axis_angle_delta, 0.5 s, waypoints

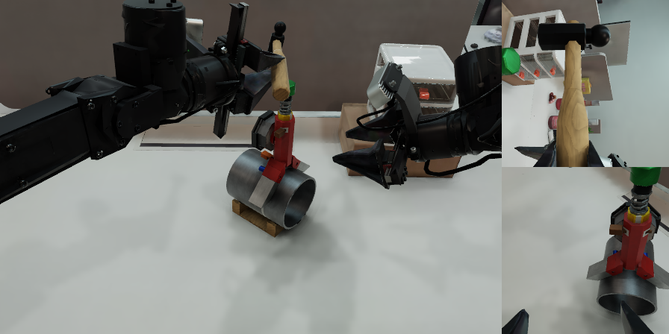R 425 -137 261, 39 82 -43, 90 -43 0, 63. L 460 -28 366, 68 -72 -15, 2 -18 98, 20. Camera -43 1 606, 77 0 -63, 0 -100 0

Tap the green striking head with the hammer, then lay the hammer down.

right position: 0.0 0.0 0.0; gripper: 6.4
left position: -0.7 -2.0 -0.6; rotation: -0.99 -0.09 0.09 11.1; gripper: 0.0
